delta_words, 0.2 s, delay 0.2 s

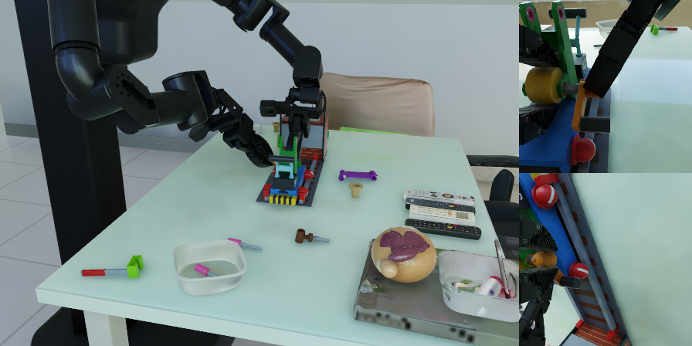R 21 470 1273, 60 74 29, 20 -49 85, 20. L 86 470 1265, -22 59 -77, 13 80 58, 44. Camera 556, 0 37 93, 100 0 0

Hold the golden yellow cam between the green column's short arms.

R right 0 tipaway 0 close 20 L left 1 near 1 tipaway 0 open 15
